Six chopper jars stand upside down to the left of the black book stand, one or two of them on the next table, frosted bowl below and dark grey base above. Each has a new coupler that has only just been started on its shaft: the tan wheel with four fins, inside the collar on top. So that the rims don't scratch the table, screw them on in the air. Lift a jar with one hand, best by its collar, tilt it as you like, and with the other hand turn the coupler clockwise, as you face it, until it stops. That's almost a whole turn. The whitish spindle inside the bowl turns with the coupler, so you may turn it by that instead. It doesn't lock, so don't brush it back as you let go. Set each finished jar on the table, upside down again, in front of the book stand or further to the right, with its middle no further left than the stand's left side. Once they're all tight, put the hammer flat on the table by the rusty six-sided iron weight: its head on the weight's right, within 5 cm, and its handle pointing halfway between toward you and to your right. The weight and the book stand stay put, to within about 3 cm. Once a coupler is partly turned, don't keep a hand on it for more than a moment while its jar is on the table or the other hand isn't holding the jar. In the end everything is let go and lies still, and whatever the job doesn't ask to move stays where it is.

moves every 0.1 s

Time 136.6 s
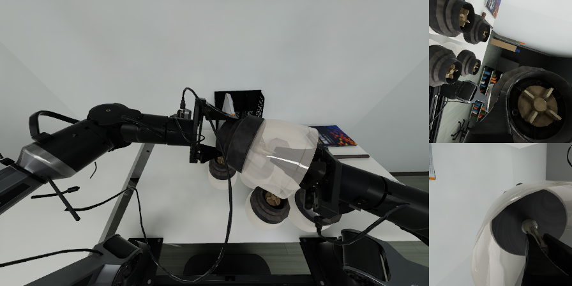C547 R525551290415501552448488415013 L507551304596525512520407531076

R502500503500502500488 L502502503
R501500503513501492490 L501502502
R501500502527501483490 L501502502
R501500502554501465490 L500502501
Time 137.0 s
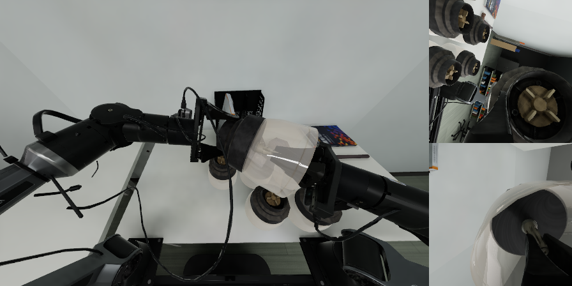C547 R525551291415501553447508416013 L507551305596525512520407531076

R501500501575501452490
R500500501596501438490
R500500500608501431490
R500500500615501426490
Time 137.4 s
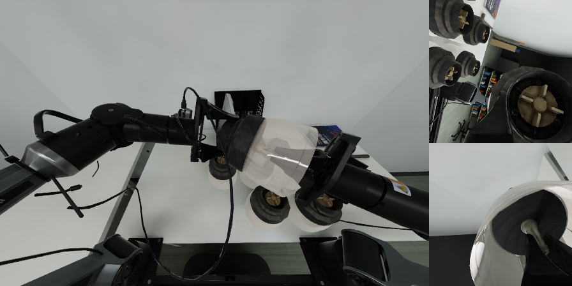C547 R525550291416501555487597479013 L507551305596525513520407531076

R500500500617501425490
R499501499617501424490
R499502499617501424490
R499502499618501424490
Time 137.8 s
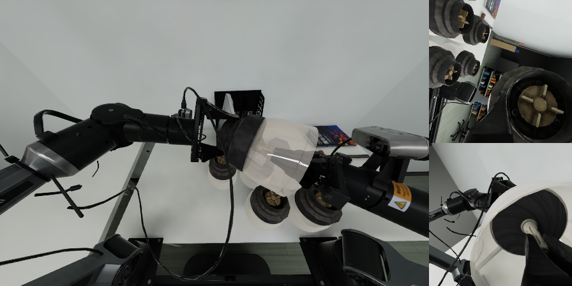C547 R524550290416499555549543576013 L507551305596525513520407531076

R499503499618501423490
R500504500617501423490
R500504500617501424490
R500503501612501427490
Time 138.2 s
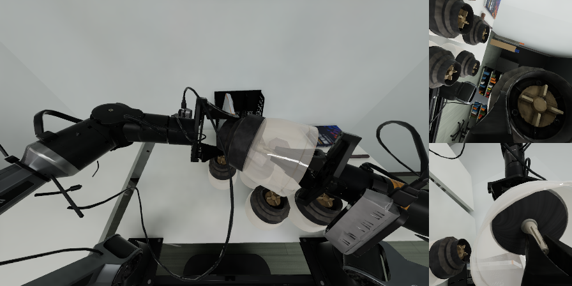C547 R524551290415499553514403519013 L507551305596524513520407531076

R501503501608501430490
R501502501592501440490
R501502502578501449490
R501501502559501462490
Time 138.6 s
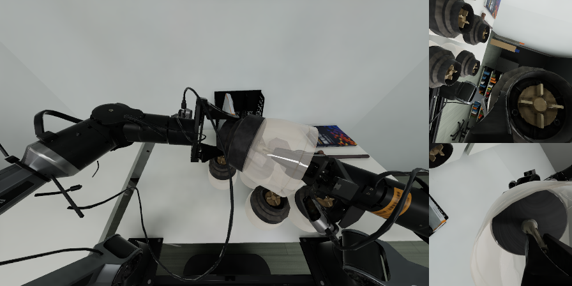C547 R525551291415500553456444429013 L507551305596525512520407532076

R501500501546501470490
R500500501532501479490
R501500502524501484490
R501499502519501488524
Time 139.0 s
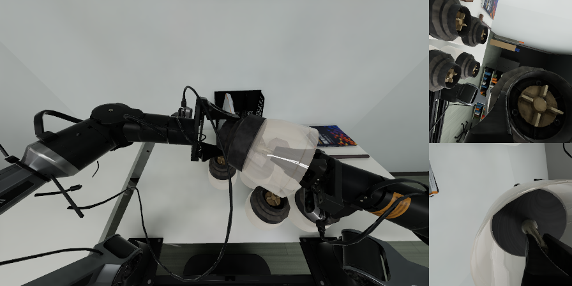C547 R525551291415501553449475418016 L507550305596524513520406528076

R501499502516501490524 L500502500496499500490
R500499501511501493517
R501499502504501498500
R501499502
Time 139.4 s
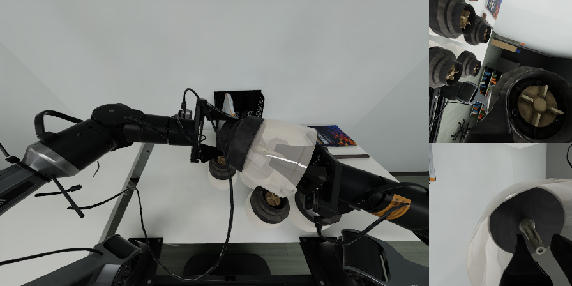C547 R525551290415501552448487416035 L507551305596525513520407532076

R501499502
R501499502
hold
hold
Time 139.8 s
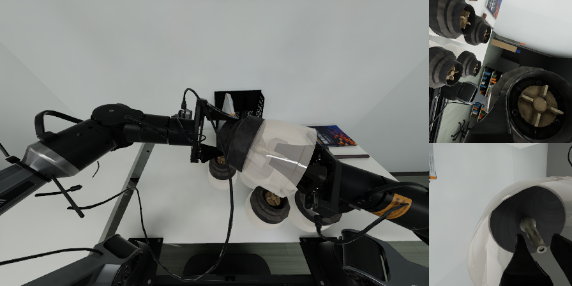C547 R525551290415501553448489416035 L507551305596525513520407531076

hold
hold
hold
hold
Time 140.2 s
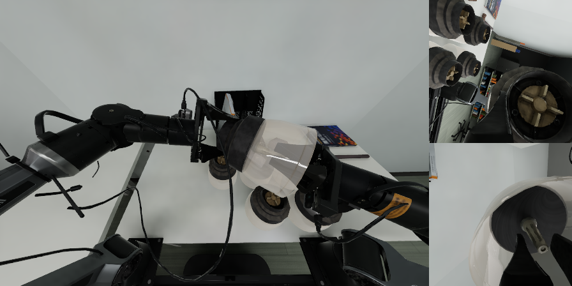C547 R525551291415501553447489416035 L507551305596525513520407531076

hold
L492499501500497500490
L483499502500494500490
L464499502500486500490
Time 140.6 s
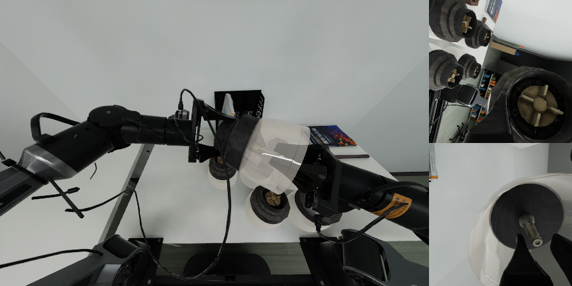C547 R525551291415501553447489416035 L504552306595525517519407532076

L449497501500480499490
R505503507497504501500 L447507498512488512490
R511507513495509501500 L452519496523498525490
R526519528486520502500 L472531489532510536490
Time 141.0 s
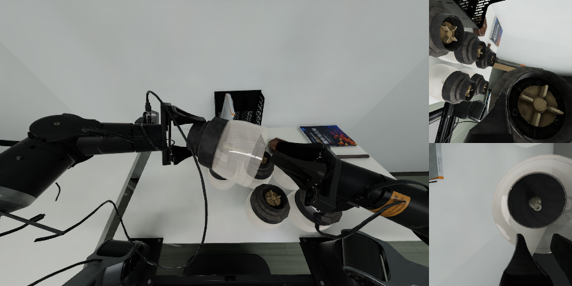C547 R527551293419502558442486420035 L487555307588534533528406522076

R539530539478530502500 L488534484536517540490
R550539549471539500511 L505533480537521537490
R555542553467544499511 L513530481537523533490
R558542554465547500505 L518531483537524530490
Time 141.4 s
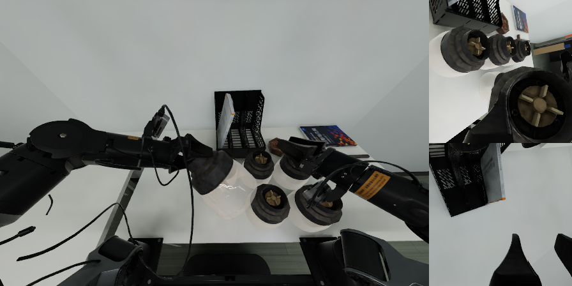C547 R544563310451524584415466460045 L490566298579556526562425475076

R559541552465548501500 L520533483536524528490
R565541545468547505500 L521535484536525526490
R569541538472545508500 L523535485537526523490
R573541530475543511500 L525537487537528521490
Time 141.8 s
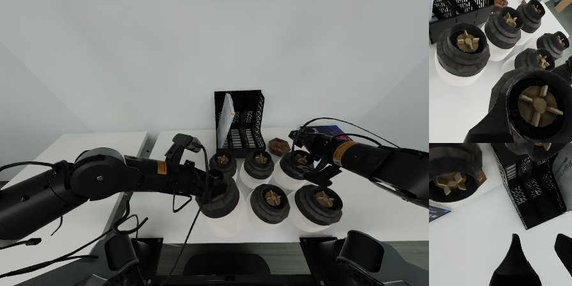C547 R567576325497554584412459523045 L497580289568569523562462432076

R574540526477541513500 L529540489537529520490
R575540523479539514500 L527541494534526516490
R574540521480538515500 L526539498530522512490
R573540520482536516500 L518530507518511504490
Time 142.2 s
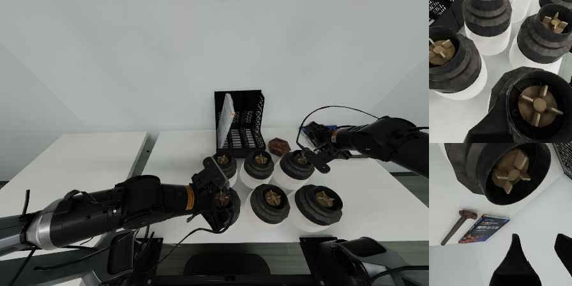C547 R593590332523575562440461569045 L504598284559576526544497410076

R573539519483534517500 L513523514508502498490
R574539518484533519500 L510515514504499495490
R574540517485532519500 L510511513504500495490
R573540516488531520500 L508505508504501496526
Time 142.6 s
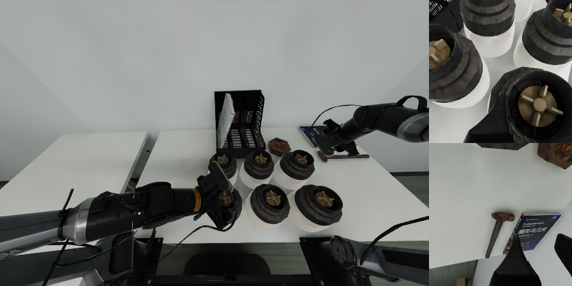C547 R618602339526589537478468592045 L507603287561574529544498410079

R572540515489530520500 L505504505504501498526
R568538514491527520500 L501505503503501500517
R564535512493525519500 L499506502503502502500
R547526509495519515500 L495498500503502502500
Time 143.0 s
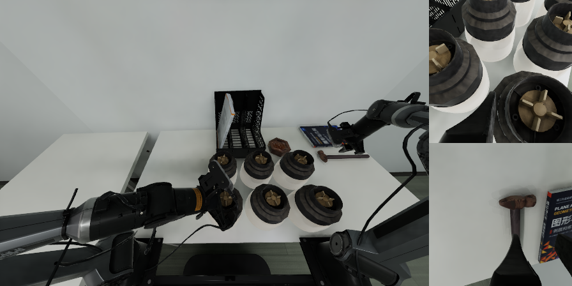C547 R641615345517596521513477596045 L508602288563572530545497411099

R532518506497514511500 L491489498503502502500
R515509503499508506500 L481469493502502502500
R506504501500505503500 L474450489502502502500
R502502499501504502500 L478450490
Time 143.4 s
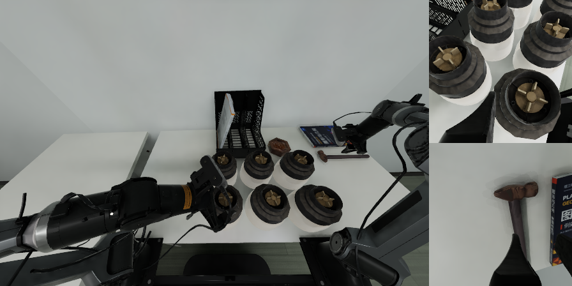C547 R646618346513598517520480596045 L502592286562572530545498411099

R501501499501503502500 L483461493
R501501499501503502500 L490480496502501502500
R501501498500503502500 L494491498
R501501498 L497496499
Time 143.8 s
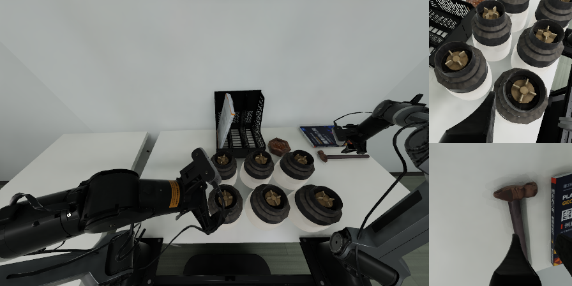C547 R646618346512598518522480595045 L499586284562573529544498410099

L498496501
L498496501
L498495502503501500500
L499496502
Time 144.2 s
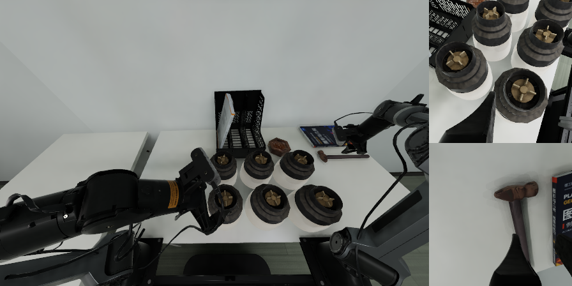C547 R646618346511598517524480595045 L499585284562573530544499410099

L499498501
hold
hold
hold
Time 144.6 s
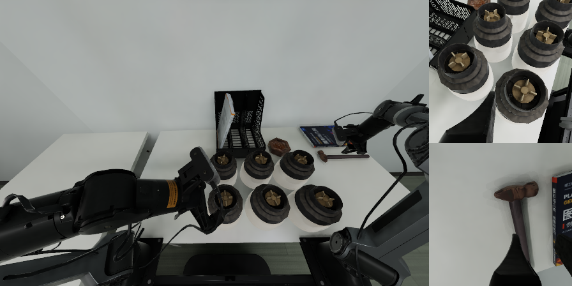C547 R646618346511598517524481595045 L499585284562572530544500410099

hold
R502507499
R504514498501501500500
R509530495501502499500
R512545493501503499500
R510547497
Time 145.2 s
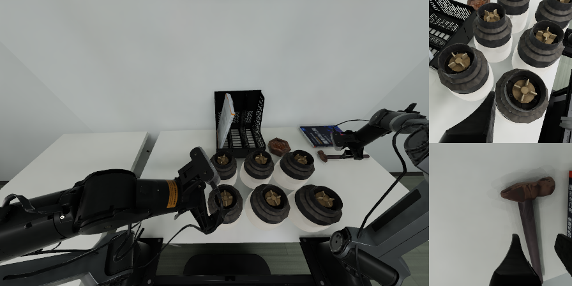C547 R649628343511598516527481595045 L499585284562572530544500410099

R507542501
R504530505
R503522506
R502517505
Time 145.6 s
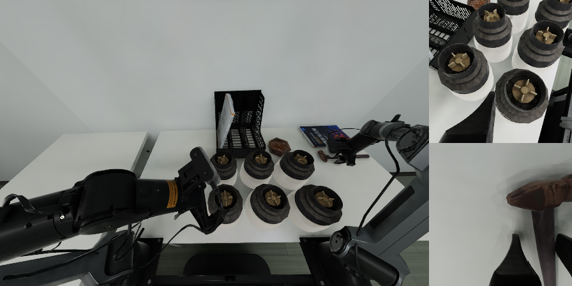C547 R650637344511598516527481594045 L499585284562572530544500410099

R501515504
R500512503501499499460
R500512503501499499460
R499512500499499500470
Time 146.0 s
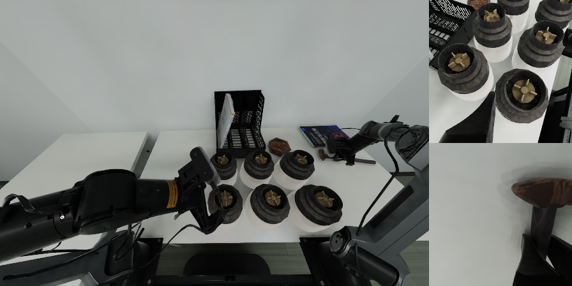C547 R651638345513597519527479594021 L499585284562572530544500410099

R497511498498500501479
R496511498498499501481
R497510498498499501481
R497510498498499501481
R495498497
R495486495
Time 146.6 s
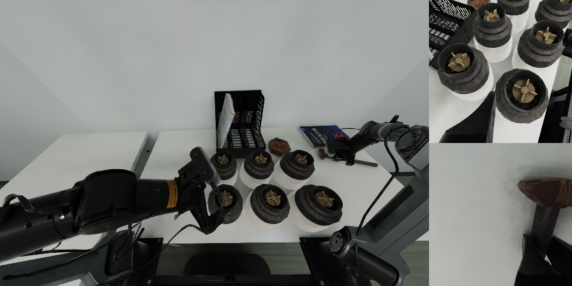C547 R651638345513597518527479594020 L499585284562572530544500410099

R489465494499501501490
R484445494500503500490
R463443507503515499490
R445448522506525496490
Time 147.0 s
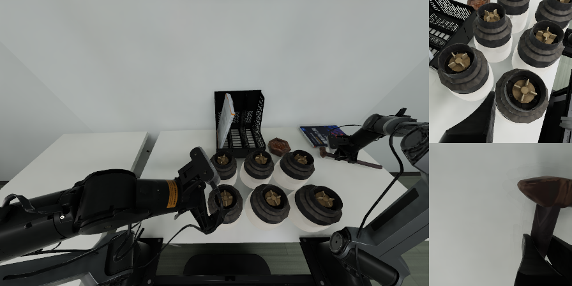C547 R643629343510599512538485591020 L499585284562572530544500410099

R434466533506531495490
R432481534504532496490
R450488527502526497490
R468490522502519497490
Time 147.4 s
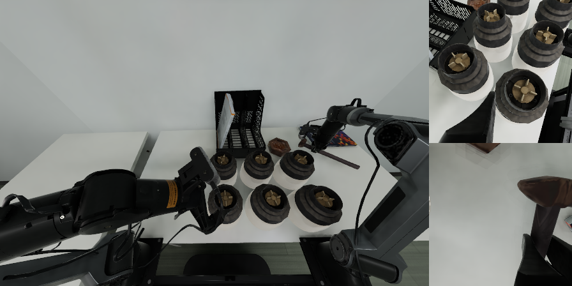C547 R622627351515599508563484576020 L499585284562572530544500410099

R489487515502510497490
R500485510503504496490
R504482508504501496490
R504482507505499496490
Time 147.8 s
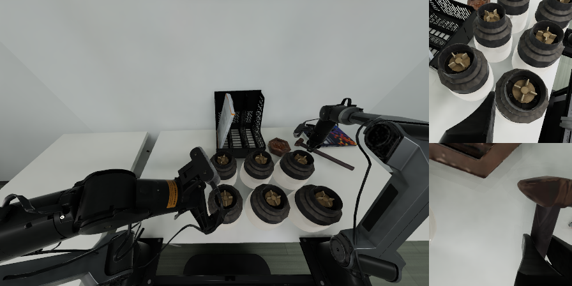C547 R619628353517599504570485570020 L499585284562572530544500410099

R503482507505499497490
R502482508505498497490
R502483507504498497490
R502486506504499498490
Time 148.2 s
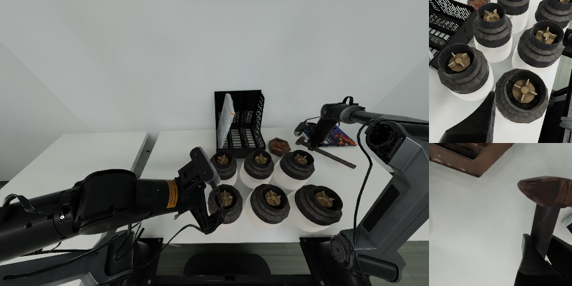C547 R620626354518598507569482570020 L499585284562572530544500410099

R501491503
R500497501
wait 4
R499508498
R498516497
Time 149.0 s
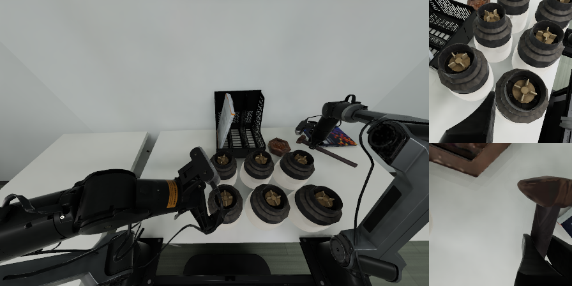C547 R620625354519598507569481570020 L499585284562572530544500410099

R498525496499499500490
R498530497
R499529500
R500528501
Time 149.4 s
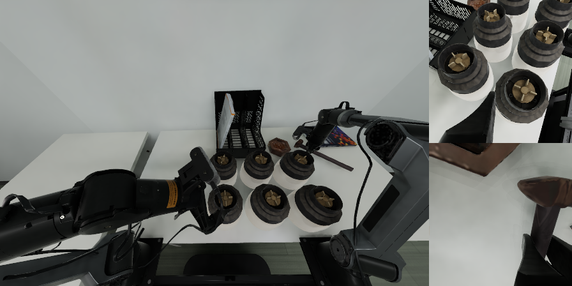C547 R619632353519598507568482571020 L499585284562572530544500410099

R501524502
R501522501
R500516501501500500527
R500512500500500500527
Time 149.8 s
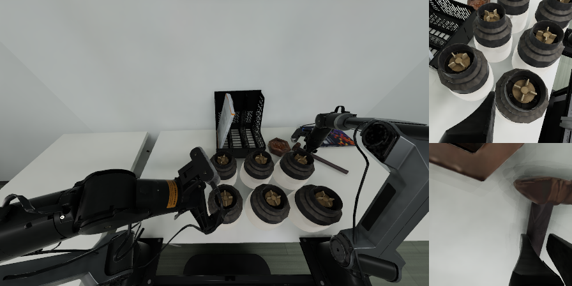C547 R619635354520598508568480571034 L499585284562572530544500410099

R500509499500501500520
R499511497
R498512496
R498512496
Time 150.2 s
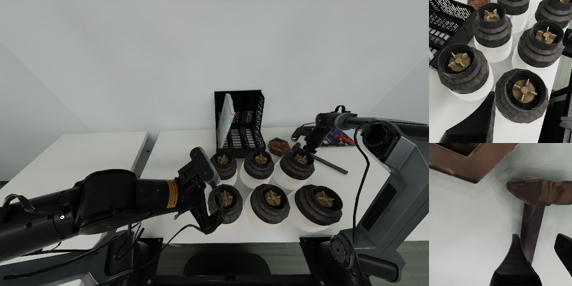C547 R620635355520597510568479570045 L499585284562572530544500410099

R498512495
R497501495
R496490495
R493467494
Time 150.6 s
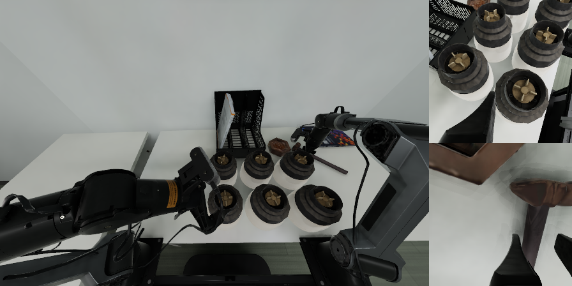C547 R619635354520598509568480570045 L499585284562572530544500410099

R490445493
R491444496
R492454497
R494475497
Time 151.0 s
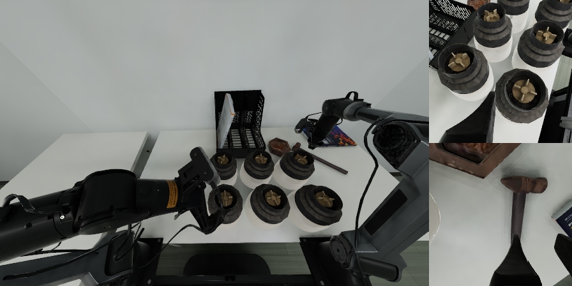C547 R618619354521597510568478570045 L499585284562572530544500410099

R496489497
R497495498
R497496499
R497496499
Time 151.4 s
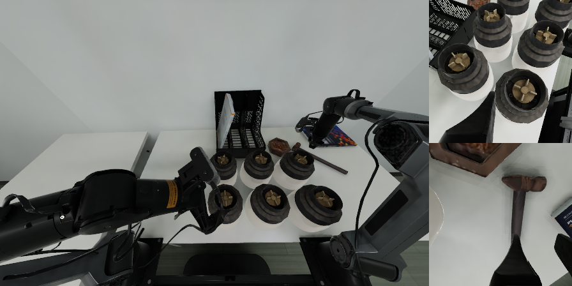C547 R617618353521597509568479570045 L499585284562572530544500410099

R497496499
R498497499
R499497499
R499498500
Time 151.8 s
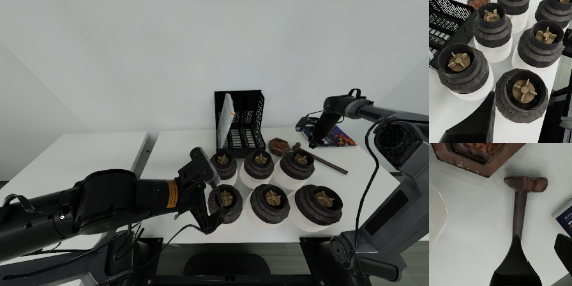C547 R617617353520598508568480570045 L499585284562572530544500410099

hold
hold
hold
hold
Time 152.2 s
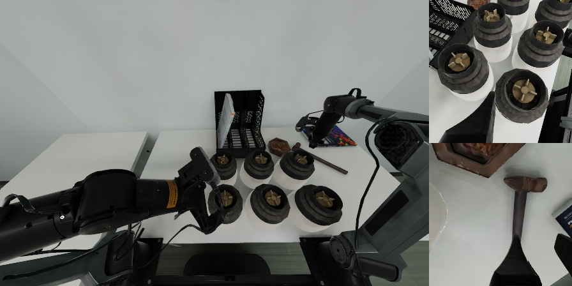C547 R617617353520598508568480570045 L499585284562572530544500410099

hold
hold
hold
hold
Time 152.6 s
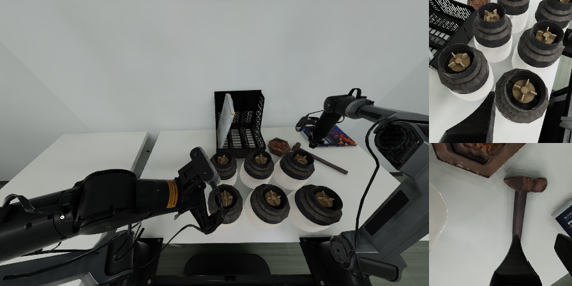C547 R617617353520598508568480570045 L499585284562572530544500410099

hold
hold
hold
hold
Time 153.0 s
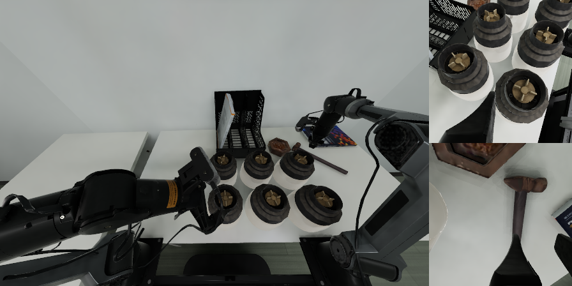C547 R616617353520598508568480570045 L499585284562572530544500410099

done
